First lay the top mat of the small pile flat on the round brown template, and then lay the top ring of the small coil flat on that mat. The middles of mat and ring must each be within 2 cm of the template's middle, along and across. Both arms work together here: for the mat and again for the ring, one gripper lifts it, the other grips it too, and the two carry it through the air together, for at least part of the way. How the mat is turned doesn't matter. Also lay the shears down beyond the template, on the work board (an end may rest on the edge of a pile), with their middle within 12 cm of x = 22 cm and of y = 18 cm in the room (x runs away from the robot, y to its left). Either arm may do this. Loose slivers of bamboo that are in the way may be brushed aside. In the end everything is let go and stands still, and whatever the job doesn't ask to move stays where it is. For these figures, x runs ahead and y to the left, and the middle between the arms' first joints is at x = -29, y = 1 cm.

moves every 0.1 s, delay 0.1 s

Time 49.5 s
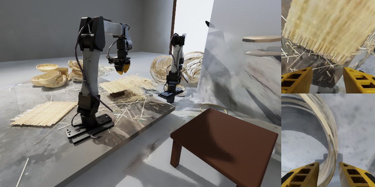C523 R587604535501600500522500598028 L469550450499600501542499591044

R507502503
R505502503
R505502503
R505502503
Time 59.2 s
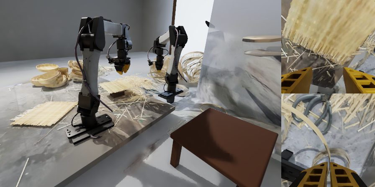C523 R539568523502600501526499596002 L469550450499600501542499591044

R466492484500508500498
R466492483501508501499
R467494480500508501499
R467495478500509501499
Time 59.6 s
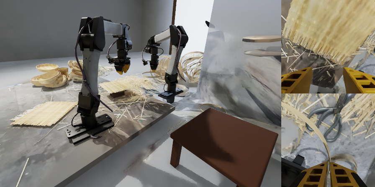C523 R527566517502600500528499596002 L469550450499600501542499591044

R467495477500509501498
R468496477500509501499
R468497477500509501499
R468498477499508500499
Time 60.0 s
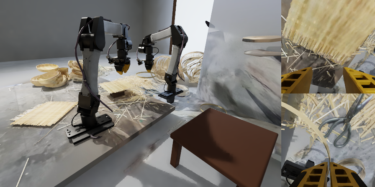C523 R516564508501600501531499595002 L469550450499600501542499591044

R467499476499508499499
R467501477498508499498
R467502476498508498499
R467502477498508498499
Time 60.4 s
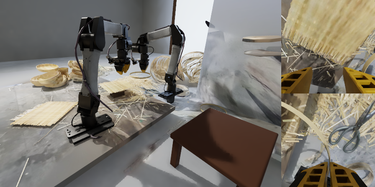C523 R504562499500600502533499594002 L469550450499600501542499591044

R469502478498508498499
R473503481498508498499
R478503484498507498499
R486504491499506498499
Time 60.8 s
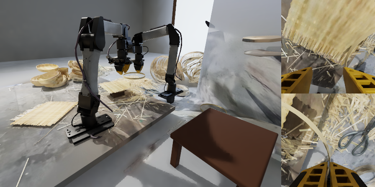C523 R494561492500600501536499593002 L469550450499600501542499591044

R489505493499504498499
R489505493499503498499
R488505492498502498499
R489505493498502498499
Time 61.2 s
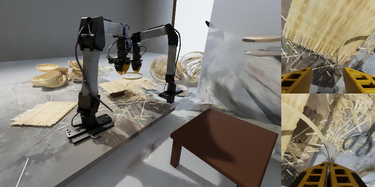C523 R491561489499600501539499592002 L469550450499600501542499591044

R490505494498502498499
R492505495499502498499
R492505495499502498498
R492506495499502498499
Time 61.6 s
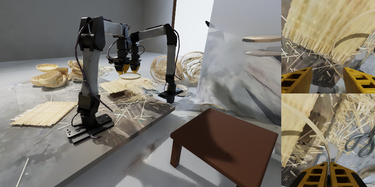C523 R488560487499600501540499592002 L469550450499600501542499591044

R492506496498501498499
R495506497498501497499
R496506498
R497506499
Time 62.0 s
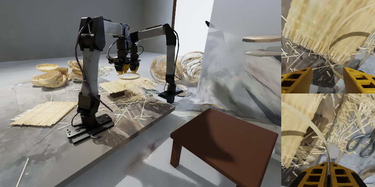C523 R487560486499600501541499591002 L469550450499600501542499591044

R498506499
R498506499
R498506499
R498506500
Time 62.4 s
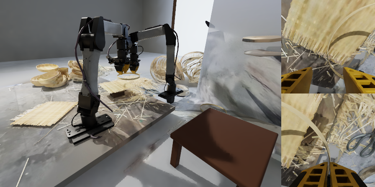C523 R487561486500600501541499591002 L469550450499600501542499591044

R499503500
hold
hold
hold
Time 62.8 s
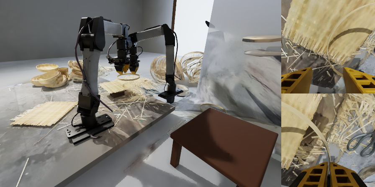C523 R486562486502600500541499591002 L469550450499600501542499591044

L496505496498499500500
L493510492496499501500
L491518490496499501500
L492520491497500501500
L493513493
L494508497
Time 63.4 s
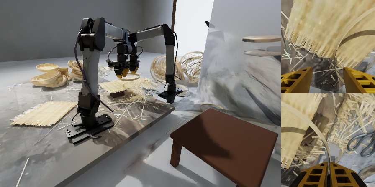C523 R486562486502600500541499591002 L468557447497600495541506591044

L496505501503500498500
L496505502503500498500
L496503501
L497501501503500498500
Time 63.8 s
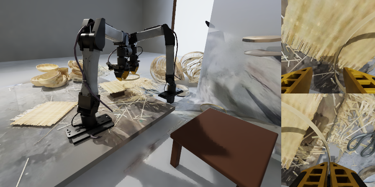C523 R486562486502600500541499591002 L468561447497600495541505591044

L498501503503501498500
L498501503503501498500
L498499503503501498500
L498498503503500498500
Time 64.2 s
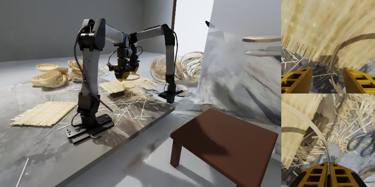C523 R486562486502600500541499591002 L468562449498600497542503591044

L497497502503500498500
L497497501
L496497499
L496497499
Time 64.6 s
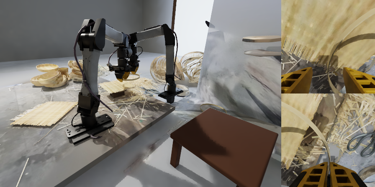C523 R486562486502600500541499591002 L469563450498600499542502591044

L496496499
L496496499
L497496500
L499497500
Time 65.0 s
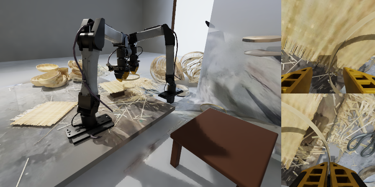C523 R486562486502600500541499591002 L468562449499600500541501591044

hold
hold
hold
R500500500500500500504 L500500500500500500494
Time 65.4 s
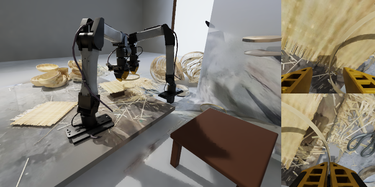C523 R486562486502600500541499591002 L468562449500600500542500591044

L500500500500500500494
L500500500500500500488
L500500500500500500488
L500500500500500500488
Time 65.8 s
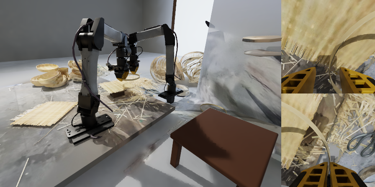C523 R486562486502600500541499591002 L468562449500600500542500591031

L500500500500500500488
L500500500500500500488
L500500500500500500490
R498501499 L497500499500500500492
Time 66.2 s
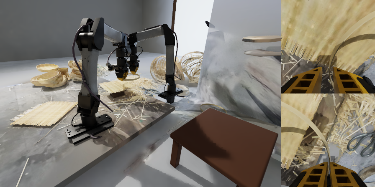C523 R486562486502600500541500591002 L468562449500600501542500591012

R496502498 L495502497499500501494
R490504497 L489505495499500501495
R486506495 L483507493
R480508493 L477509491
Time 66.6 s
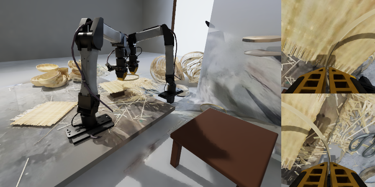C523 R485563485502600498541501591002 L467562450501600502541498591002

R477509492 L474509490
R475510491 L472510490499501502504
R475510491 L472510490
R477510492 L473511490
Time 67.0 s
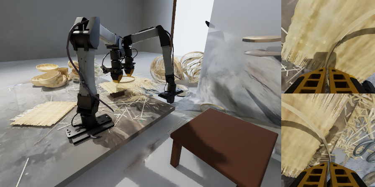C523 R477566482502600498541501591002 L459565447501600501540498591002

R480510493 L476511491
R486508495 L482508493
R490508496 L486508494
R491508497 L488508495
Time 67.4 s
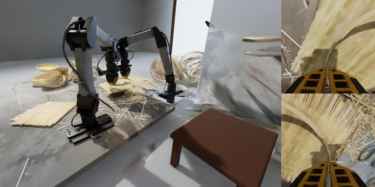C523 R470569479502600498541501591002 L452568444501600501541499591002

R492509498 L488509495
R494507499 L490507496
R496507499 L492507497
R496508500 L493507497
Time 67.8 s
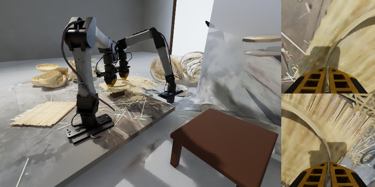C523 R468571478502600498542501591002 L450571443501600501541499591002

R496509500 L493508497
R497508500 L494508497
R498508500 L495507497
R500506500 L496505497
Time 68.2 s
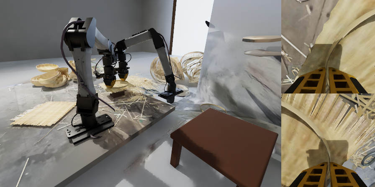C523 R467573478502600498542501591002 L449573443501600501541498591002

R500504500 L496503497
R501504500 L497502498
R501504500 L497502498
R501504500 L497502498
R501504500 L497502498
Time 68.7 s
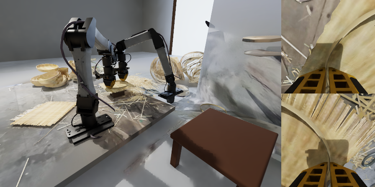C523 R466573478502600498541501591002 L448573443501600501541498591002

R502504500 L498502498
R503504500 L499502499
R504504500
R504503501
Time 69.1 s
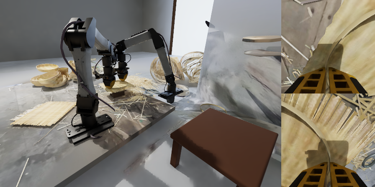C523 R466574478501600498541501591002 L448574443500600501541499591002

R504502501
R504502502
R503501502
R503501502
R503501502
R503501502501500499507 L500500501500501500540
R502501502 L500499501500500500540
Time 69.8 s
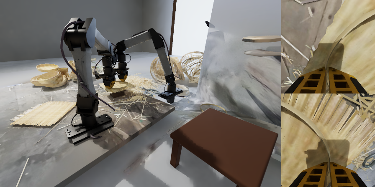C523 R466574477501600499542501591002 L448574443500600501542499591010

R502501501 L500499501500500500524
hold
R501500501500500500534
R501499501500500500534
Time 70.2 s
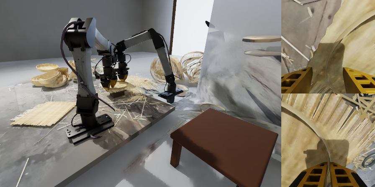C523 R466575478502600500542499591010 L448574443500600501542499591043

R497496499499500502518
R495495496497500503500
R495495496497500503500
R496495496497500503500
R496492496497500502500 L500496501
R496490496497500502500 L500493501
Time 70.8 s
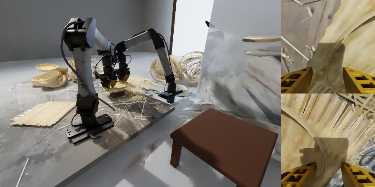C523 R468575479504600502541497591035 L448574443500600501542499591043

R495482497498500503500 L500485501
R494475497498500503500 L500478501
R492469499499502506500 L499471501503501500500
R492467501500504508500 L497467501505502500500
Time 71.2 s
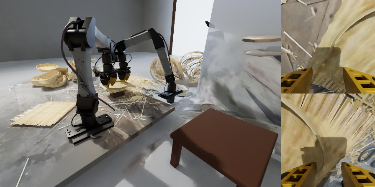C523 R469573479507600501541496591036 L448569442500600499542501591043

R500471505502509510500 L492464499510506501500
R505472509504515513500 L488460497515510501500
R514477513506520514500 L483458494519514502507
R521486517508524513500 L480459491520518503507
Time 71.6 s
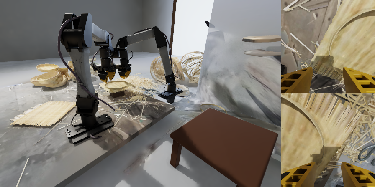C523 R470567479499600503547498588036 L445559442500600507546494588045

R524492521509527512495 L479463488520520504507
R525494522509528511495 L479468485519521504500
R525494523509528511500 L480471485518522504505
R525495523509527511500 L482472486518523504500
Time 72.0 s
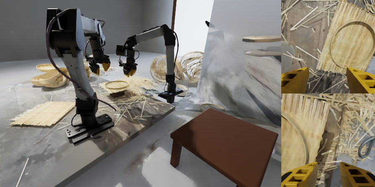C523 R478566484490599512565498576031 L437545438499595530559476577054

R526499523508523510500 L487475488516523503500
R527503524507520509500 L491478489515523503500
R528510524505514506500 L498486493511520502500
R529514523503509504500 L502491495508516501500
